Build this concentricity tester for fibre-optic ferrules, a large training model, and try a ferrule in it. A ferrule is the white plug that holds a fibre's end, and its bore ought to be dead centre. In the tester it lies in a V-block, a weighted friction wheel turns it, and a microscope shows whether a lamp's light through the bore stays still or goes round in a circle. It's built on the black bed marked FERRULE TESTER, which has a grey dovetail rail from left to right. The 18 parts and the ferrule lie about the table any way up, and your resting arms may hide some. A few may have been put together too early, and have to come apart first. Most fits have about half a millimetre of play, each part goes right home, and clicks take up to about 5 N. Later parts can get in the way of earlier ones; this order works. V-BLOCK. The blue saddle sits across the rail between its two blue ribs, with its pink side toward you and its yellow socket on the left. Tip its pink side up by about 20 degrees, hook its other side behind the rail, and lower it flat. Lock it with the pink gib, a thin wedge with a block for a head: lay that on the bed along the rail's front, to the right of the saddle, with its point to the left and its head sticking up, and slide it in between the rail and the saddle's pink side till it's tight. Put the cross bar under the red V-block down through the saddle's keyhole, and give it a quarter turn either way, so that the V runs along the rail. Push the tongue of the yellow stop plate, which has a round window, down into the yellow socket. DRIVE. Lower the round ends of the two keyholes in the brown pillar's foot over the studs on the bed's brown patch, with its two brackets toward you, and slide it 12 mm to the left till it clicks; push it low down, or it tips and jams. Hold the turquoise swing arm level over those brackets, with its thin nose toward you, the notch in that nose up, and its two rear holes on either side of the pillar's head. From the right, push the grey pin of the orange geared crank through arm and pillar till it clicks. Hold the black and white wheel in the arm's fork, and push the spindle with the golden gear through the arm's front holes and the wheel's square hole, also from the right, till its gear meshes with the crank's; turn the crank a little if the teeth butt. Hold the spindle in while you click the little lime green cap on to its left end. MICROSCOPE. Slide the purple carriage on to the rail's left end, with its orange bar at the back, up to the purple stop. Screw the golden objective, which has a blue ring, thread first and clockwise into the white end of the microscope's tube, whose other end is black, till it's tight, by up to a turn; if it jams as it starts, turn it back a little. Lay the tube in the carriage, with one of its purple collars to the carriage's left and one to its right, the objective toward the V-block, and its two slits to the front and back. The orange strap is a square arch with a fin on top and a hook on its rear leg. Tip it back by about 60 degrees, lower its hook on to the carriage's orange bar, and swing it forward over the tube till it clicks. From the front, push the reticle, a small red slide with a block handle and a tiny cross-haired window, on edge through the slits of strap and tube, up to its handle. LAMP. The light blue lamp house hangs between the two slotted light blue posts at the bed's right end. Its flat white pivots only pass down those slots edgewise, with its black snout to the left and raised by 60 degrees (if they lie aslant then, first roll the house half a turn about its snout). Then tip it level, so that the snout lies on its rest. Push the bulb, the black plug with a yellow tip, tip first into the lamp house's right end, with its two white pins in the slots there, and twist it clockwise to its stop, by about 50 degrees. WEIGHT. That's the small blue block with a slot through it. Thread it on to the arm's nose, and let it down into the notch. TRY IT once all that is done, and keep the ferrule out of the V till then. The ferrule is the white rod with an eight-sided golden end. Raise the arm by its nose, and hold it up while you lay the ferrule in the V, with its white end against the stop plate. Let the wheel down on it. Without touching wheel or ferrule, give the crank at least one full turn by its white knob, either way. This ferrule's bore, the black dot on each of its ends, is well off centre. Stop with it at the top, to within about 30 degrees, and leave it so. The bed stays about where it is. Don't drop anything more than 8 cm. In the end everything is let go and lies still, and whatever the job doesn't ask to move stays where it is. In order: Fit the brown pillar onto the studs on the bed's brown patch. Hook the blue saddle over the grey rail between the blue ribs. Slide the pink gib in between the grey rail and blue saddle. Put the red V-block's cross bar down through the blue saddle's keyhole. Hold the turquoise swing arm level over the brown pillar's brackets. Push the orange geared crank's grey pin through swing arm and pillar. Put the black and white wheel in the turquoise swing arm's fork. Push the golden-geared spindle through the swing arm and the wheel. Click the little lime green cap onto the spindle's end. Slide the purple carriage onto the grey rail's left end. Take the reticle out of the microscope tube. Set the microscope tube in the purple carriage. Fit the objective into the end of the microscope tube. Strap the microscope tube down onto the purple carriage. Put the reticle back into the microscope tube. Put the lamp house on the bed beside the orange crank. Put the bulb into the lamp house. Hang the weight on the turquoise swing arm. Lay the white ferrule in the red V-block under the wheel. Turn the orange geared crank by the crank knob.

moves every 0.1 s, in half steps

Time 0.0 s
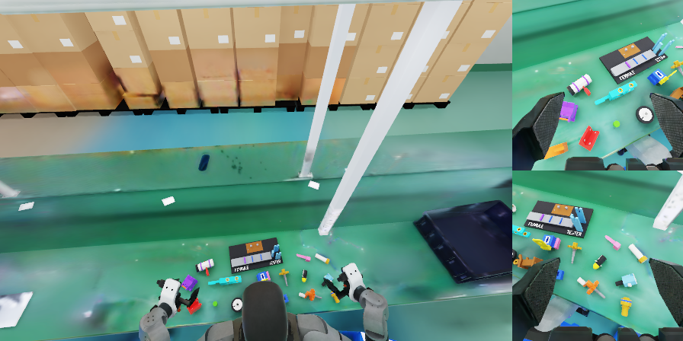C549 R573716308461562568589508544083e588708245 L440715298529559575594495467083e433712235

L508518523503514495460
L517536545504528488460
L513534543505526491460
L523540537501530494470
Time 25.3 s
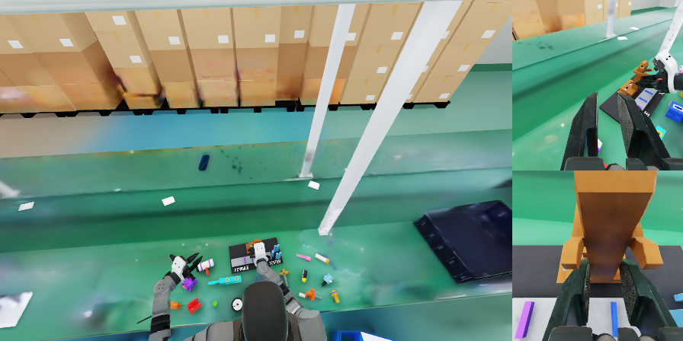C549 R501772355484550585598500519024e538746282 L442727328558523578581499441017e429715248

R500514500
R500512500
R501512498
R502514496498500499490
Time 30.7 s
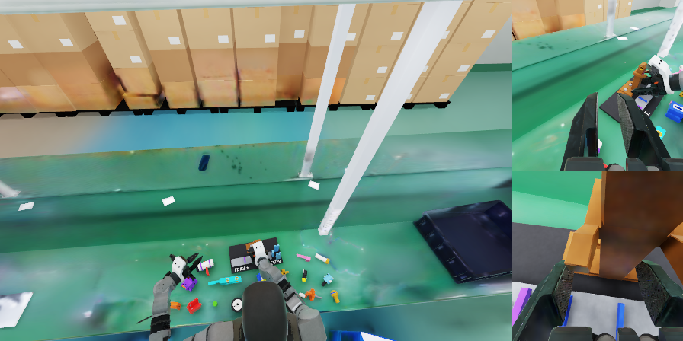C549 R498777355473558577594500533054e540744286 L442727328558523578581499441017e429715248

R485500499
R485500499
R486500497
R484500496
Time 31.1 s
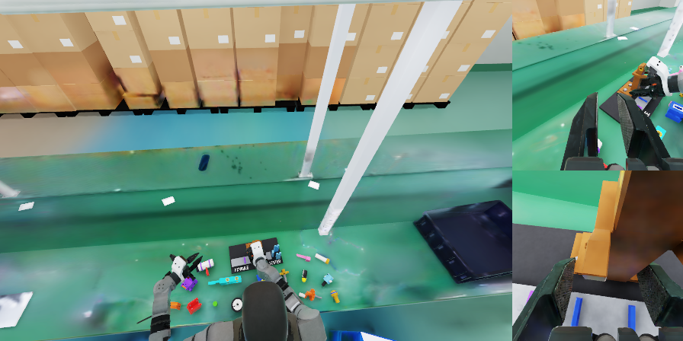C549 R496777355474558577595500532054e538744286 L442727328558523578581499441017e429715248

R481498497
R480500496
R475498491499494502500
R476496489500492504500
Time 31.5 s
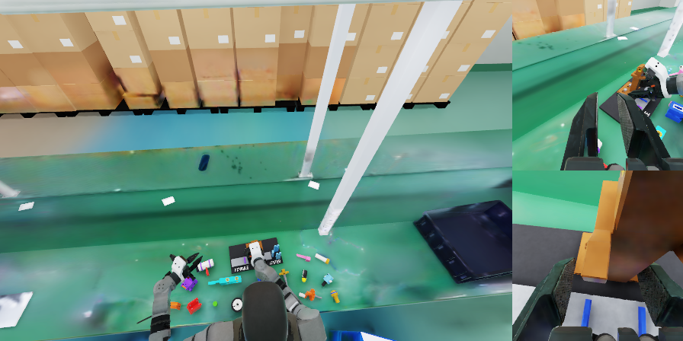C549 R494777355474558577595500532054e537744286 L442727328558523578581499441017e429715248

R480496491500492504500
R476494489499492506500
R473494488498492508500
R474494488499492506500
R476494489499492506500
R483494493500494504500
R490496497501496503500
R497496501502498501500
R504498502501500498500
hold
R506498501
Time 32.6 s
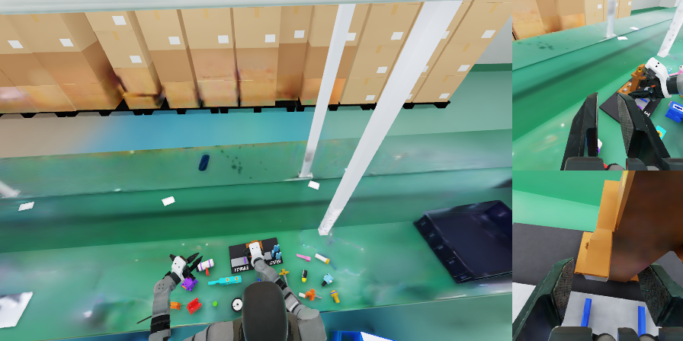C549 R494777355474558577594499533055e537744286 L442727328558523578581499441017e429715248

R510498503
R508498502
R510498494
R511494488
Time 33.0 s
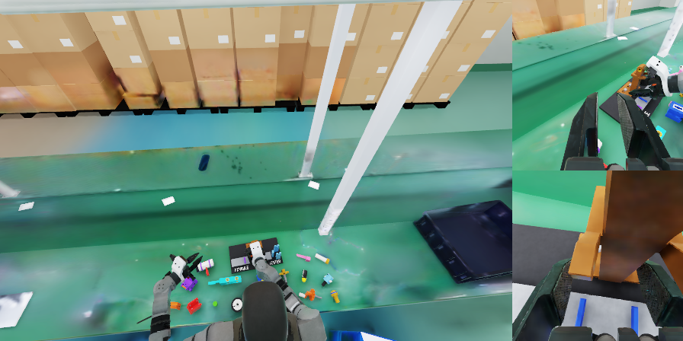C549 R496776355474558577594499533055e538744286 L442727328558523578581499441017e429715248

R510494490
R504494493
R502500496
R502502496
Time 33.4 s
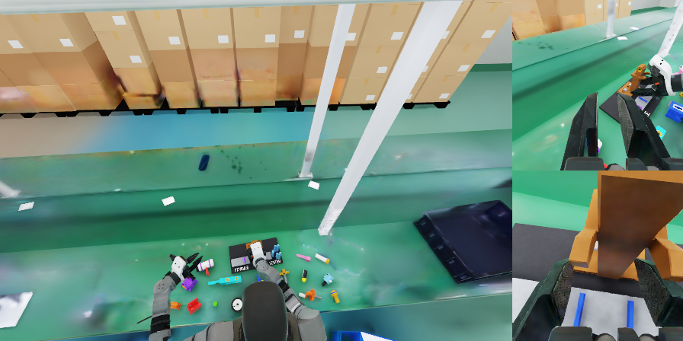C549 R496775354473557577594499534055e539745285 L442727328558523578581499441017e429715248

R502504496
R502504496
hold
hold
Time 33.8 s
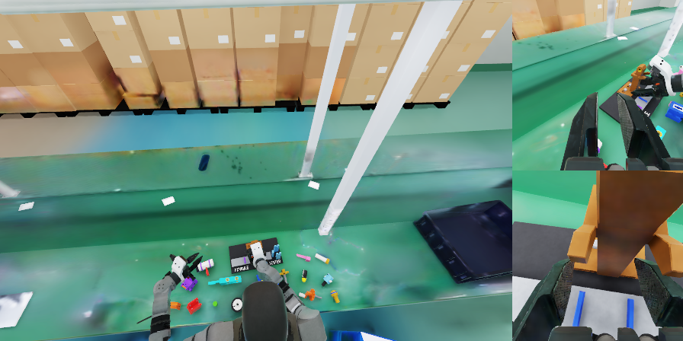C549 R496776354473558577594499534055e539745284 L442727328558523578581499441017e429715248

hold
R513490493502500501500
R523478487503500504500
R528460477506498506513
R527450471510496507513
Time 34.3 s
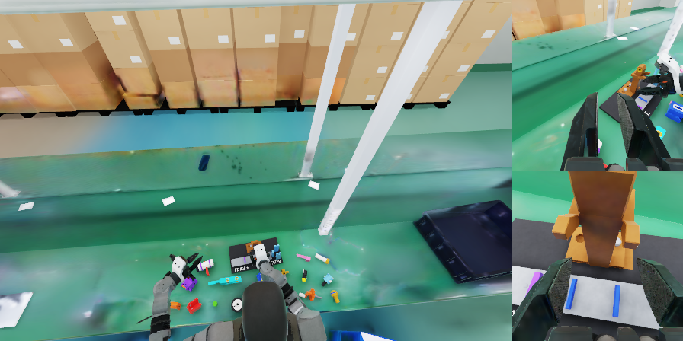C549 R500772350472556578594500534063e543746282 L442727328558523578581499441017e429715248

R527444467512494507508
R522442464513490505500
R517436455516484504500
R512434448518478501500
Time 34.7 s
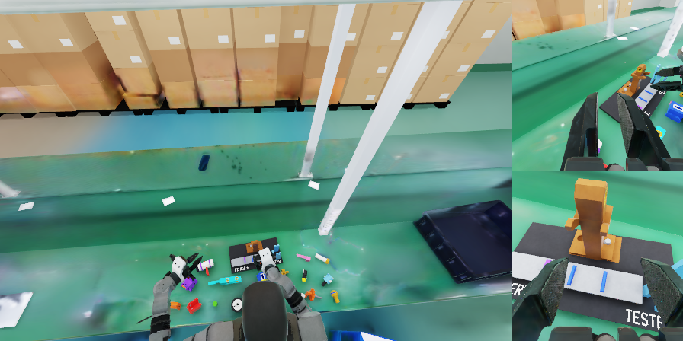C549 R505763344466550580592499539067e551747276 L442727328558523578581499441017e429715248

R500434441519468499500
R490438438519460499500
R482452440515456497500
R479464446512454495500
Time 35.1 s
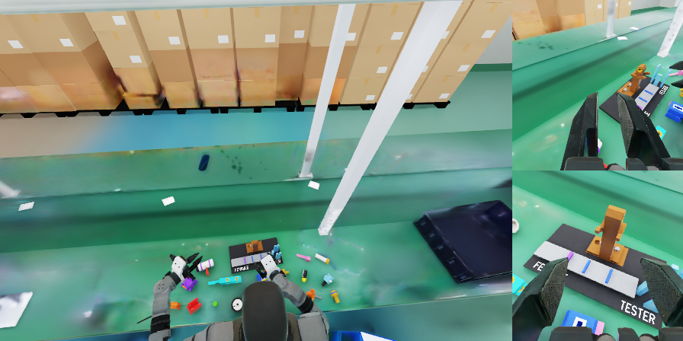C549 R504753334450542575580491559067e561745274 L442727328558523578581499441017e429715248

R476478451506454492500
R478486456506454489500
R483494459501456489500
R489500462500456487500
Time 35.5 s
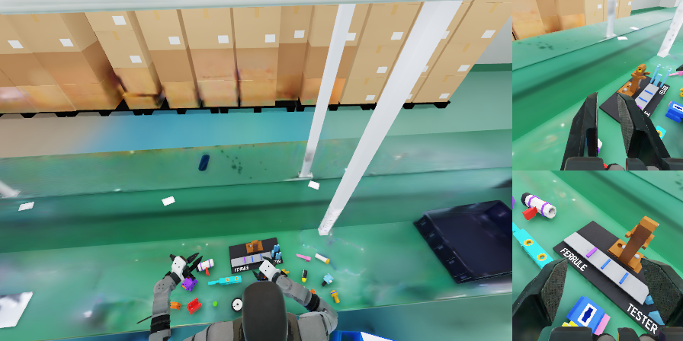C549 R501751326433544560560484578067e568741278 L442727328558523578581499441017e429715248

R494500465498458487500
R497502467499458486500
R505504469494458486500
R512504470492458485500
